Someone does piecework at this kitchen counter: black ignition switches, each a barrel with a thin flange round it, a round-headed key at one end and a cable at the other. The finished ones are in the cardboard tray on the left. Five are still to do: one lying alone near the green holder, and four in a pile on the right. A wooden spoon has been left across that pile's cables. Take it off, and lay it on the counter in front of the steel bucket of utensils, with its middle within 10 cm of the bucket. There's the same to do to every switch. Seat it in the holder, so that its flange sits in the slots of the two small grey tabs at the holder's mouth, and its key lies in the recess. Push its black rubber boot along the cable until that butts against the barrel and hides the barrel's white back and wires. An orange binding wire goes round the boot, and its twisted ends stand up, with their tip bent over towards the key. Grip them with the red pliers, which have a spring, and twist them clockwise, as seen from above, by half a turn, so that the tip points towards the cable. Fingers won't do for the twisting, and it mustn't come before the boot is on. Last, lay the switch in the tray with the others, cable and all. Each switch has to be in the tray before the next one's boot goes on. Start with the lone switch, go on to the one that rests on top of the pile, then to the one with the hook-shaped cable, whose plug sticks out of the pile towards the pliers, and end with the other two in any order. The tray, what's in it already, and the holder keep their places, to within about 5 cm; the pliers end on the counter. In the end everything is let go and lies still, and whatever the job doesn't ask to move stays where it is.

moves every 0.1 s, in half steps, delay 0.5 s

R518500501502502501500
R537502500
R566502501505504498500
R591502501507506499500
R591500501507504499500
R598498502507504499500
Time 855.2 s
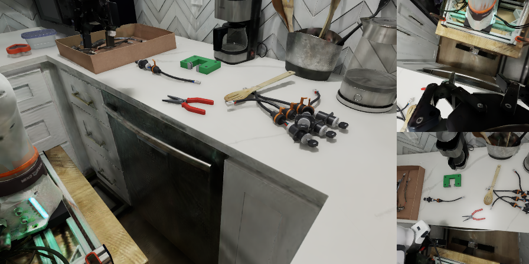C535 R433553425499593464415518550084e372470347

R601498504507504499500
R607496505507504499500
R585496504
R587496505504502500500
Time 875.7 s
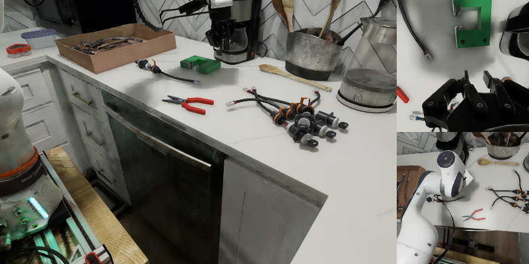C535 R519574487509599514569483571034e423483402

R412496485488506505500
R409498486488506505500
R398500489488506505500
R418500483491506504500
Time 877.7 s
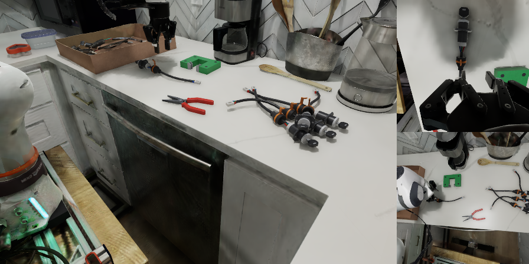C535 R462577500497600500570501572044e408476400

R475502479501506494500
R475502479501506494500
R475502479498506495500
R478502478498506495500
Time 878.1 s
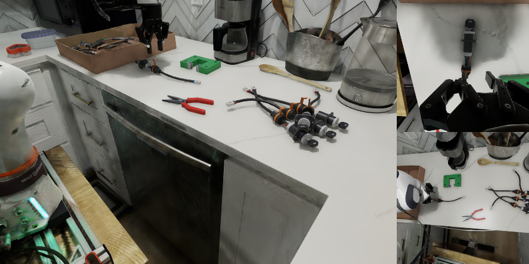C535 R456578502497600500569502572044e407476399

R485500478498506495500
R490500476500506496500
R493500475500506496500
R494500474500506496500
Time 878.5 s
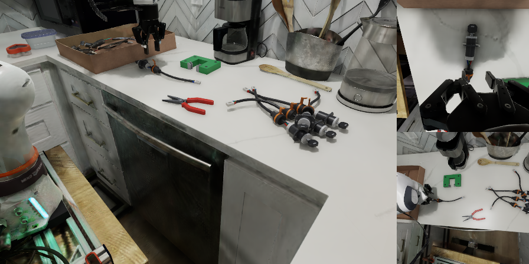C535 R453579503498600501570501572044e406476399

R495500476500506496500
R495500476500504496500
R494500483
R495502488
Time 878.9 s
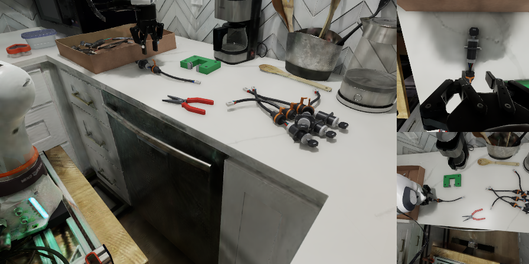C535 R452579503498600500570501572044e406475399

R498504495
R503504499
R506502501
R505502503
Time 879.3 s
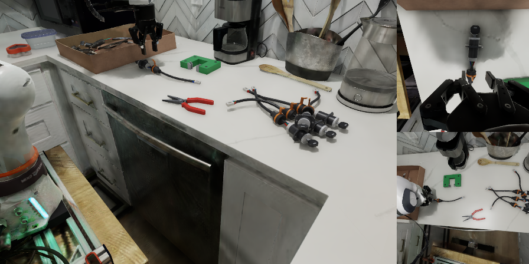C535 R451578500500600501571500570044e405474397

R504500505
R502500505
R502500505
R502500505
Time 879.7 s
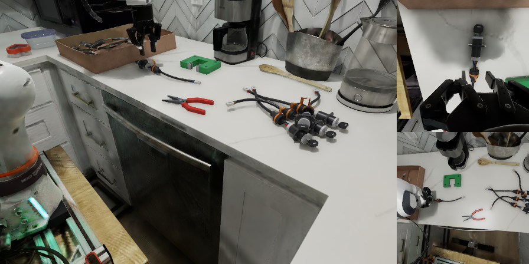C535 R451579499500600501571499570044e404473395

R502500504
R504500505
R504500505
R502502504
R502502504
R501504503
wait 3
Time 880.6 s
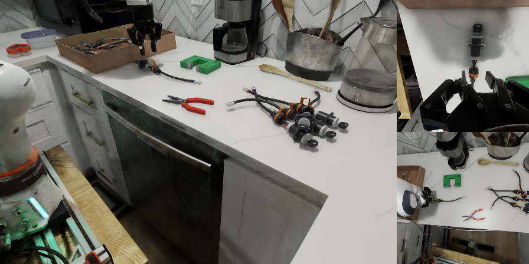C535 R451578499500600501571499570044e404474395

hold
hold
hold
R490512510
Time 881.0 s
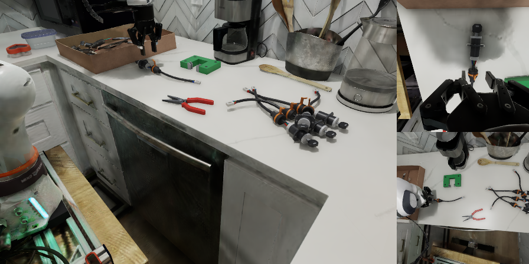C535 R451579500500600501571499570044e405474396

R480526523500502500500
R474544534
R473554540500506500500
R479548534500506500500
R487544527501506498500
R492538518503506499500
R494532515503506499500
